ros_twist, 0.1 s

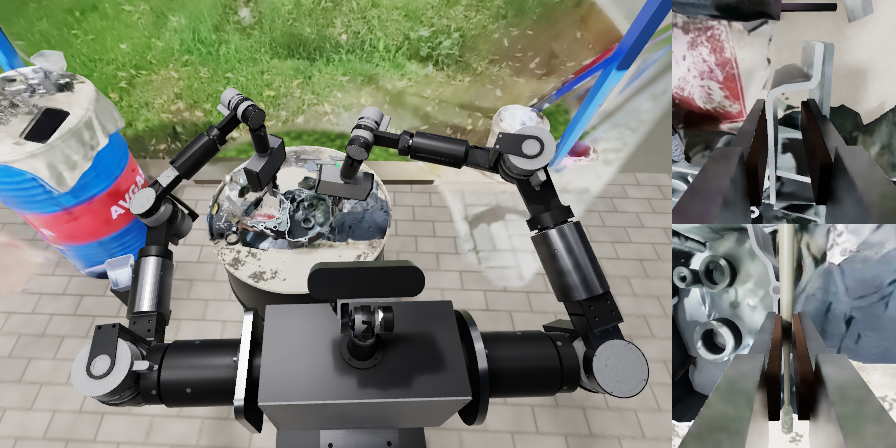R 511 32 125, 25 18 -95, -7 -98 -20, 4. L 599 227 93, 7 -1 -100, 88 -46 7, 15. Camera -214 43 1019, 59 -1 -81, -3 -100 -1

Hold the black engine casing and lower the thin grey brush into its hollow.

right_twist: {linear: {x: 0.042, y: 0.157, z: -0.009}, angular: {x: 0.22, y: -0.22, z: 0.06}}
right_gripper: {position: 0.000}
left_twist: {linear: {x: 0.000, y: 0.000, z: 0.000}, angular: {x: 0.00, y: 0.00, z: 0.00}}
left_gripper: {position: 0.000}
